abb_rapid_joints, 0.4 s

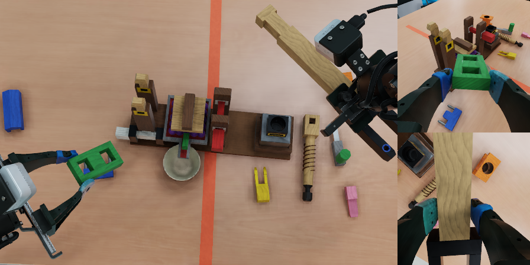R joints 33 45 -35 90 49 20 -76, 325 -197 178, 26 13 -96, 68 -73 8, 29. L joints 30 -69 22 92 -24 -21 -42, 204 167 192, 56 -78 -26, -82 -57 -6, 36. Camera 44 4 914, 29 1 -96, 3 -100 0
T_ROB_R: MoveAbsJ [33.4,44.7,-35.1,89.9,49.1,19.6,-76.1], vmax, fine, tool0;
T_ROB_R: g_MoveTo 28.9;
T_ROB_L: MoveAbsJ [29.7,-68.7,22.1,92.3,-24.2,-20.6,-42.2], vmax, fine, tool0;
T_ROB_L: g_MoveTo 35.7;

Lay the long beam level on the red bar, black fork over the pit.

T_ROB_R: MoveAbsJ [44.5,41.8,-45.4,93.3,55.6,26.4,-80.0], vmax, fine, tool0;
T_ROB_R: g_MoveTo 0.0;
T_ROB_L: g_MoveTo 0.0;
